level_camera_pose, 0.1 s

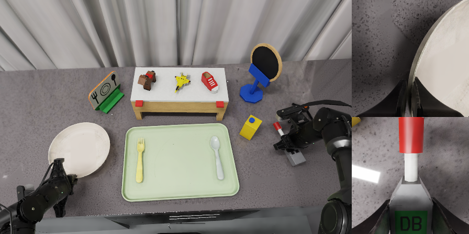R 373 669 309, 0 98 20, 95 -7 32, 38. L -317 658 191, 0 81 58, 1 -58 81, 4. Camera 722, -1 85 53, 100 1 0
R593667327500598520595493532038 L421664298500581558501442581004

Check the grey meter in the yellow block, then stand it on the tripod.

R593667327500598521595493532000 L421664298500581558501442581000
